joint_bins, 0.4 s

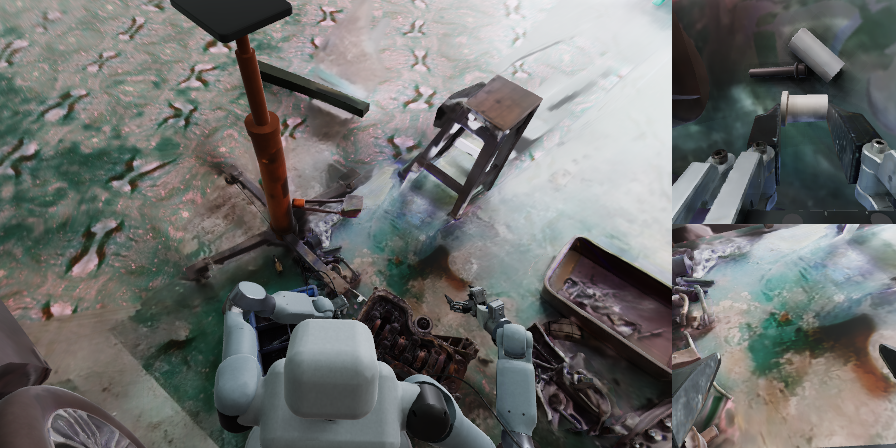R joints -101 43 69 106 35 -29 -40, 428 -456 396, 76 29 -58, 38 -93 3, 101. L joints 3 -75 92 -70 -79 26 -18, 454 -9 35, 31 -21 -93, -85 -51 -17, 29. Camera -86 -3 1631, 54 1 -84, 3 -100 1

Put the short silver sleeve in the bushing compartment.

128 128 128 128 128 128 128 255 111 148 122 84 118 142 110 0
